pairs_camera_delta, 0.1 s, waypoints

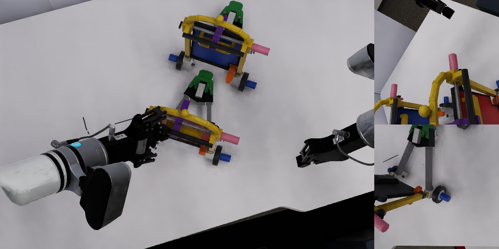R 200 63 804, -54 39 75, 84 14 53, 0. L -43 14 783, 66 -25 71, -23 83 50, 8. Camera 978, 0 -26 -97

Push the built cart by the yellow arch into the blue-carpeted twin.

R: position x=+0 y=+0 z=+0 rotation rx=+0.3 ry=-0.1 rz=-0.1 | L: position x=+3 y=-14 z=+3 rotation rx=+0.0 ry=+0.0 rz=-0.6 grip=-8
